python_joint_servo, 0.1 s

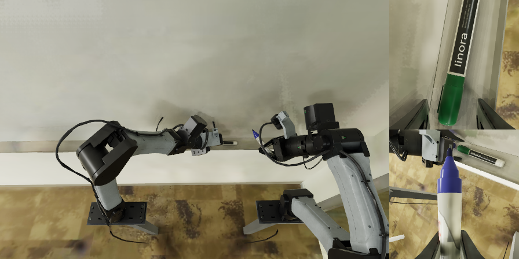R joints 3 49 57 -76 -37 -10, 153 -200 212, 26 62 -74, 42 -76 -49, 16. L joints -50 105 53 1 4 34, 273 -32 22, 35 -52 -78, -94 -17 -31, 41. Camera -131 7 844, 49 2 -87, -1 -100 -2
right.servo_j([0.047, 0.858, 0.993, -1.330, -0.648, -0.182])
right.gripper.move(0.016)
left.servo_j([-0.866, 1.833, 0.922, 0.014, 0.076, 0.600])
left.gripper.move(0.041)

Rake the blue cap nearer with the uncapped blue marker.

right.gripper.move(0.000)
left.servo_j([-0.866, 1.857, 0.911, 0.020, 0.079, 0.609])
left.gripper.move(0.042)
